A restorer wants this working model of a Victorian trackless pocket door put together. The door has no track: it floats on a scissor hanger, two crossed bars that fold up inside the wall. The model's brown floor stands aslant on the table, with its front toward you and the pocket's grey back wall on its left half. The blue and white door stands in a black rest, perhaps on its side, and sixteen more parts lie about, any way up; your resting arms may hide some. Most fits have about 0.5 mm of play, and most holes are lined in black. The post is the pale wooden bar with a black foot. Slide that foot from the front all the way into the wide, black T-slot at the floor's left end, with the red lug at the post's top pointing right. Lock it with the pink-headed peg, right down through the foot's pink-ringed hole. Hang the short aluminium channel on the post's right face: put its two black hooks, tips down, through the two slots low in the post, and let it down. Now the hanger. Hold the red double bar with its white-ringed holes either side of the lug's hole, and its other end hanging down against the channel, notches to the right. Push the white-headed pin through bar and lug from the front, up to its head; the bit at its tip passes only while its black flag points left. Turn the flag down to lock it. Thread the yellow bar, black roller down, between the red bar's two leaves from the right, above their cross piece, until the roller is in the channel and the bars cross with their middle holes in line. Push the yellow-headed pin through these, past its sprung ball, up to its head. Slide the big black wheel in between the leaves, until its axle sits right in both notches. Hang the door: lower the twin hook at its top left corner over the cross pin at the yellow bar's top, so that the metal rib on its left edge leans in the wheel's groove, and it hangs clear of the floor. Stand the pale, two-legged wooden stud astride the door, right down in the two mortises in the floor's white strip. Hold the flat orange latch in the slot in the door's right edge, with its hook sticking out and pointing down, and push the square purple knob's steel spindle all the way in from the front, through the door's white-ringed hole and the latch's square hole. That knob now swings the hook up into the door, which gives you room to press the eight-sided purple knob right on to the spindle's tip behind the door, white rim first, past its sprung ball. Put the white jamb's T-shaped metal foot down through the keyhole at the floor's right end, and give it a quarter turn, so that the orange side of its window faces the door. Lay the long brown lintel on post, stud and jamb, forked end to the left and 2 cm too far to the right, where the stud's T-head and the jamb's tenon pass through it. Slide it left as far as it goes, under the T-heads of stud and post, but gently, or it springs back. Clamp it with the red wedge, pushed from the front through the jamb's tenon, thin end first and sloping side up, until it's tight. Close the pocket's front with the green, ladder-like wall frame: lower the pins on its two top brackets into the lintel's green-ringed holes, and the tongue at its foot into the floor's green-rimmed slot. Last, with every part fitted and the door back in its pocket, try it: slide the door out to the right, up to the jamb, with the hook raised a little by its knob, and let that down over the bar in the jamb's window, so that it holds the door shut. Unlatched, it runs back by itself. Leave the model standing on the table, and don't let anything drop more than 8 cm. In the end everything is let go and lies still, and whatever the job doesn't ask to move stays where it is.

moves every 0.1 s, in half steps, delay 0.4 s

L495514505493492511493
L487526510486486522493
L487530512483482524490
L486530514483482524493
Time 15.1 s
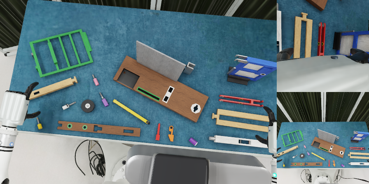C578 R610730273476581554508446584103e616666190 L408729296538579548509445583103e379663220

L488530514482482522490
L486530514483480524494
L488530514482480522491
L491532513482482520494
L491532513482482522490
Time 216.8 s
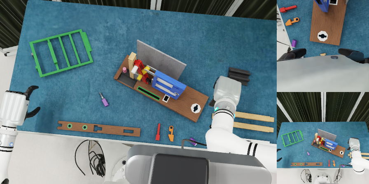C578 R569729296478597492537516592061e595641239 L408729296538579548509445583073e379664218

R541528485498494496510
R550530482498488496510
R565538472495490495507
R544524483498494496500
R542524481500492496508
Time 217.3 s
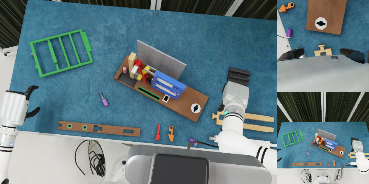C578 R578738294480597489533517593071e601645233 L408729296538579548509445583073e379664218

R550530476501486494507
R564538464499486490505
R542524477499490494500
R536530482503492494500
R540542481507490491500
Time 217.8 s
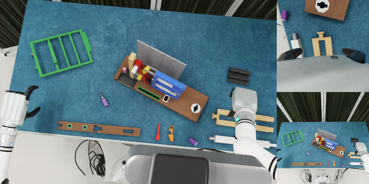C578 R591746288485598486525518595078e608647224 L408729296538579548509445583073e379664218

R545554471507492491500
R530540478505494495500
R518536486507496495500
R513536490509498495500
R511538489507500495500
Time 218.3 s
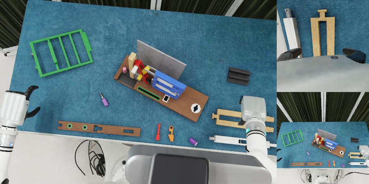C578 R602755283494599488518513598079e613655214 L408729296538579548509445583073e379664218

R509530493506500497500
R507522495506500497500
R507520495
R504518496504500498500
R504516498504498498500
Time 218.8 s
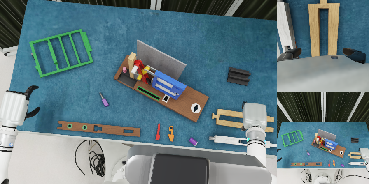C578 R606762280498600495516506598079e615666208 L408729296538579548509445583073e379664218

R504516496504500498500
R505516495504500498500
R502512498
R500506498
hold
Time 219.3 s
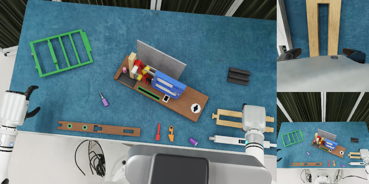C578 R608766279500600498516502599079e615671205 L408729296538579548509445583073e379664218

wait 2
R498514500
R500522500
R500524498
R500520498
R498514500
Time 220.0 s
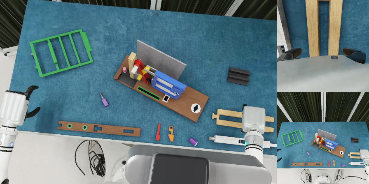C578 R608768279501600499516500599079e615674204 L408729296538579548509445583073e379664218

R500512500
R500514500
R500516500
R498516498
R498510498502500500492
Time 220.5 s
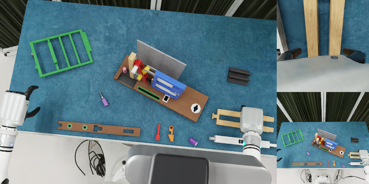C578 R608772279501600499516501599079e614678204 L408729296538579548509445583073e379664218

R500504500502500500492
R502502500
hold
hold
hold
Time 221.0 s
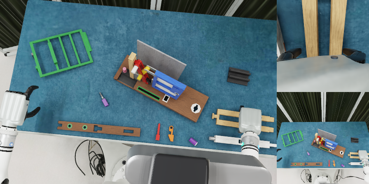C578 R608775279501600500516500599079e613680204 L408729296538579548509445583073e379664218

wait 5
R500500500500500500460
R500500500500500500460
R500500500500500500460
R500500500500500500460
R500500500500500500460
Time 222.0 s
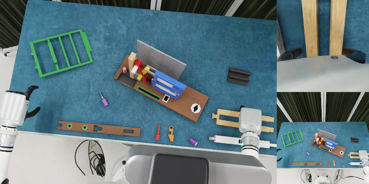C578 R608775279501600500516500599067e613680204 L408729296538579548509445583073e379664218

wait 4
R500484500
R500470500
R502458504
R505456505
R502472504
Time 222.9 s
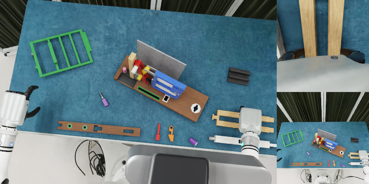C578 R608775278500600500516500599067e613679204 L408729296538579548509445583073e379664218

R504488504
R502496502
R502496502
hold
hold
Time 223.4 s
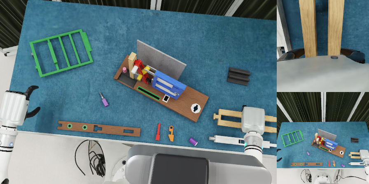C578 R608768278501600500516500599067e615673203 L408729296538579548509445583073e379664218

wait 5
R491482493506498515490
R482464486509496529490
R482456482512494531490
R476458485512494531490
R464456486512496531490
R458452489514498531490
R445444496516498532490
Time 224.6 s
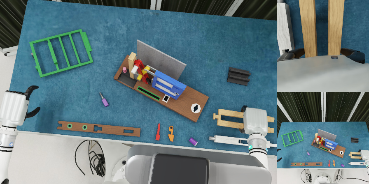C578 R604762277483598507515496599067e616669197 L408729296538579548509445583073e379664218

R437440499516500530490
R427432509516502530490
R421428517514506533490
R425428529514508535490
R430434536512510535490
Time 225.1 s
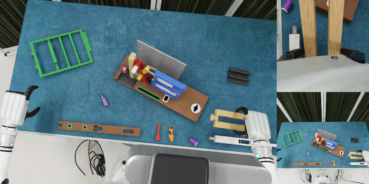C578 R592748276455587518516488598067e616664188 L408729296538579548509445583073e379664218

R438448541510512535490
R443458545508512535490
R465476530505508524490
R467484528503508526490
R466488534504510534490
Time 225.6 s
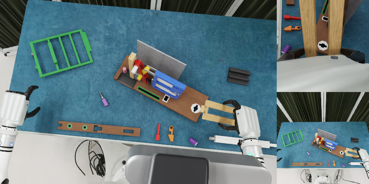C578 R574732283434568531527483595067e616666187 L408729296538579548509445583073e379664218

R456492537506510538490
R458500533506508538490
R455508527507508539490
R454512523508506537490
R454516518508506533490
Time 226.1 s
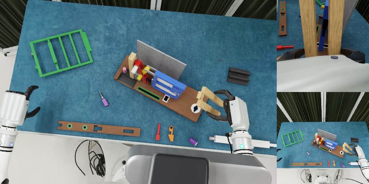C578 R564727292421547540539488591067e614676192 L408729296538579548509445583073e379664218

R461518515505506528490
R467516510505504524490
R475516507504504520490
R478514505504502514490
R482512504501502512490
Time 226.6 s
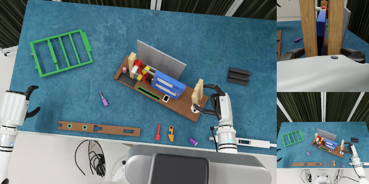C578 R554730297413519546547496588067e608692194 L408729296538579548509445583073e379664218

R484510504501502510490
R484510504501502510490
R486508504503502510490
R486508504503502510490
R490506501501500506490
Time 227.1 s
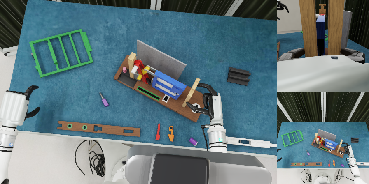C578 R549733299413507549549499587067e603700194 L408729296538579548509445583073e379664218

R496502500
hold
hold
hold
hold
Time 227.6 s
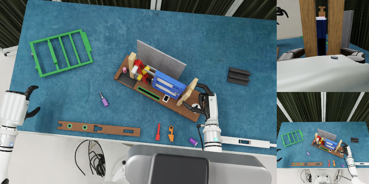C578 R547734300413501549549501587067e600703194 L408729296538579548509445583073e379664218

R498504498
R496506498
R496506498
hold
R493502505
R485502508
R479500511
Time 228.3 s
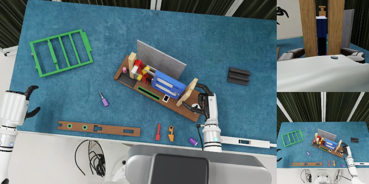C578 R547735300413501549549501587067e600704195 L408729296538579548509445583073e379664218

R479500511
R474500515
R472502515
R479500511
R483500510
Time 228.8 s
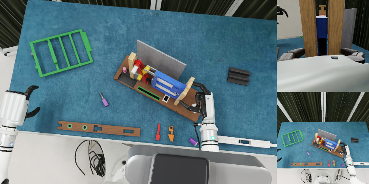C578 R543735301413501549549501587067e598705197 L408729296538579548509445583073e379664218

R485500510
R483500508
R485502508
R491500505
R489500505
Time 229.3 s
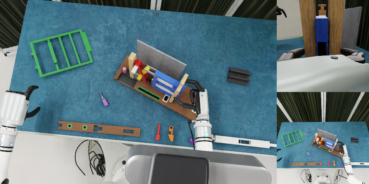C578 R538735304413501549549501587067e595708200 L408729296538579548509445583073e379664218

R489502507
R489502505e498498520
R494502503e502496516
hold
hold
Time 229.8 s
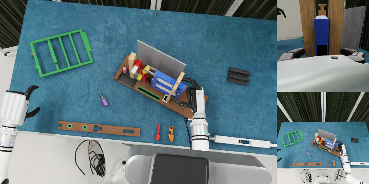C578 R535735306413501549549501587067e593709202 L408729296538579548509445583073e379664218

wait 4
R500504500
R500510500
R500512500
R498514498
R498510498
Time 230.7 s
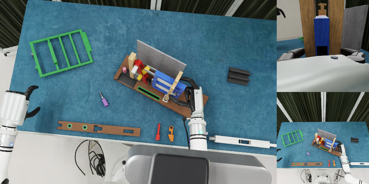C578 R535736306413501550550501587067e593709204 L408729296538579548509445583073e379664218

R500506500e501498508
Re503496508
hold
hold
hold
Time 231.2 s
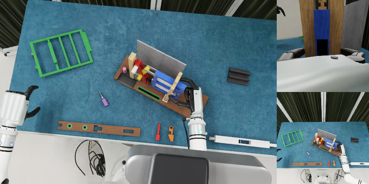C578 R535738306413500550550501587067e592710204 L408729296538579548509445583073e379664218

R500504500
R500508500
R498512500
R498512500
R498512500
R498510500498498498490e502496514
